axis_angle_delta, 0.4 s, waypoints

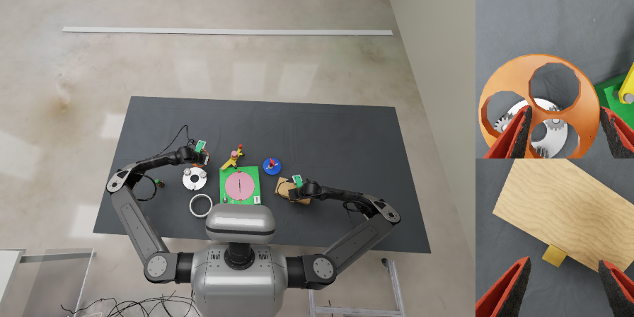R 324 -283 109, 17 3 -98, 22 -97 1, 59. L 492 207 152, 32 -17 -93, -29 -95 7, 58. Camera 78 5 1225, 37 1 -93, 3 -100 0

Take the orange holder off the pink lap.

right position: 0.0 0.0 0.0; rotation: 0.47 0.12 -0.87 0.8; gripper: 6.0
left position: 0.8 17.2 -11.0; rotation: 0.18 0.02 0.98 23.2; gripper: 1.8
